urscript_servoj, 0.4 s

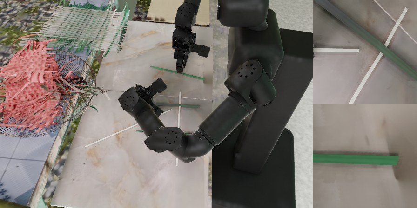R joints 68 -117 -29 -137 25 -3 54, 247 -233 37, 0 0 -100, 19 98 0, 36. L joints -53 40 -80 -95 2 -4 -80, 336 64 17, -41 -31 -86, -59 81 -1, 4. Camera 225 899 1110, 9 -63 -77, -99 -13 0
servoj([1.1871, -2.0474, -0.5011, -2.3834, 0.4407, -0.0488, 0.9481]) # right
rq_move(168) # right
servoj([-0.9318, 0.6936, -1.3997, -1.6603, 0.0328, -0.0657, -1.3997]) # left
rq_move(245) # left

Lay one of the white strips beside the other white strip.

rq_move(165) # right
servoj([-0.9463, 0.7076, -1.3870, -1.7008, 0.0501, -0.0370, -1.4200]) # left
rq_move(255) # left
